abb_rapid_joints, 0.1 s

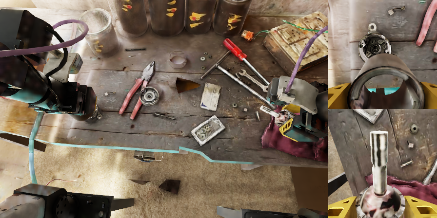R joints -6 78 57 -67 -19 -81, 228 -230 123, 7 33 -94, 97 -26 -2, 40. L joints -3 69 53 -59 0 -3, 234 248 130, 24 -1 -97, 0 -100 2, 59. Camera 54 3 547, 39 8 -92, 9 -100 -5
T_ROB_R: MoveAbsJ [-6.3,78.0,56.7,-66.6,-19.4,-80.8], vmax, fine, tool0;
T_ROB_R: g_MoveTo 39.6;
T_ROB_L: MoveAbsJ [-3.3,69.1,52.5,-59.4,-0.1,-3.4], vmax, fine, tool0;
T_ROB_L: g_MoveTo 58.6;

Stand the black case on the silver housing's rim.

T_ROB_R: g_MoveTo 0.0;
T_ROB_L: MoveAbsJ [0.2,66.8,48.7,-57.9,0.0,0.5], vmax, fine, tool0;
T_ROB_L: g_MoveTo 48.6;
